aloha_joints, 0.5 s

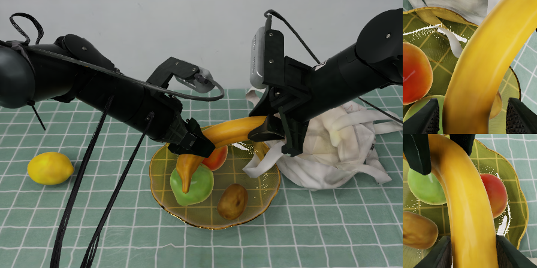R joints 17 99 -75 37 45 -90, 375 -62 179, 29 54 -79, 96 -12 26, 30. L joints -18 107 -77 -51 52 63, 365 28 152, 11 -67 -74, -81 -49 32, 45. Camera 1 20 546, 70 1 -72, -1 -100 -2
[-0.313, 1.875, -1.341, -0.894, 0.902, 1.095, 0.45, 0.301, 1.734, -1.305, 0.649, 0.778, -1.563, 0.30]

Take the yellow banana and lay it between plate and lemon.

[-0.315, 1.873, -1.329, -0.888, 0.876, 1.102, 0.21, 0.301, 1.734, -1.304, 0.649, 0.778, -1.564, 0.23]
